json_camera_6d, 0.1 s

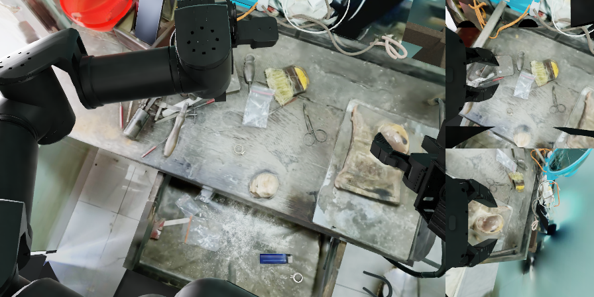R 380 -22 770, 4 -46 89, 100 6 -2, 93. L -9 -149 822, 0 22 97, 8 97 -22, 53. Camera 828, 0 -23 -97
{"right": {"position": [0.380, -0.022, 0.770], "rotation": [0.049, -0.886, -0.461, 0.998, 0.064, -0.017], "gripper": 0.093}, "left": {"position": [-0.009, -0.149, 0.822], "rotation": [0.997, -0.078, 0.014, 0.079, 0.972, -0.223], "gripper": 0.053}}

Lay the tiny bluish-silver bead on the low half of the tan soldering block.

{"right": {"position": [0.381, -0.022, 0.773], "rotation": [0.047, -0.887, -0.459, 0.998, 0.062, -0.017], "gripper": 0.092}, "left": {"position": [-0.006, -0.148, 0.826], "rotation": [0.997, -0.080, 0.014, 0.081, 0.971, -0.224], "gripper": 0.053}}
